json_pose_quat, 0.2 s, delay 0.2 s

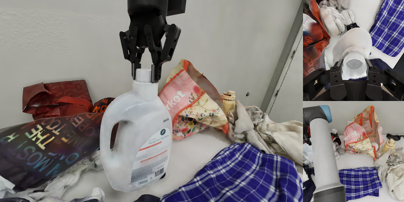R 587 281 379, 0 0 -100, -90 -43 0, 42. Camera 358 403 404, 80 -50 -32, -51 -86 5
{"arm": {"position": [0.587, 0.281, 0.379], "rotation": [0.000, -0.844, 0.536, 0.000], "gripper": 0.042}}

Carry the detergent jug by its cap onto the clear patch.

{"arm": {"position": [0.589, 0.262, 0.378], "gripper": 0.002}}
